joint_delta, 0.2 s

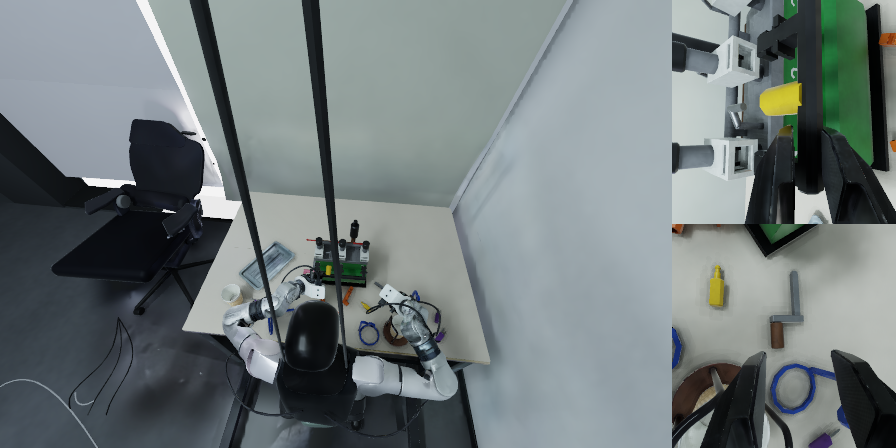R joints 2 -82 -31 -38 32 59 47, 262 -240 159, 59 18 -79, 73 -54 42, 37. L joints -55 60 -40 -41 3 45 -32, 320 30 175, 70 -56 -45, -54 -1 -84, 14. Camera -124 -46 1026, 63 4 -77, 9 -100 2

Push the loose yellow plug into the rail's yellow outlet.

R259520740513674659374499 L500500500500500500500486
